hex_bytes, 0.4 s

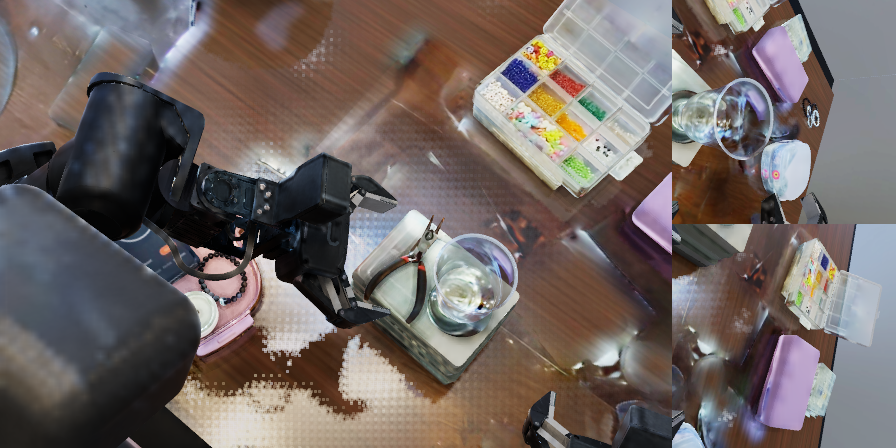R 265 834 135, 30 59 75, 93 -1 -36, 107. L 62 786 274, 86 50 -7, -9 0 -100, 107. Camera 1027, 0 93 37, 100 0 0

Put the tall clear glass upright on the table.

80080080080080080001780C8268177E6808808000
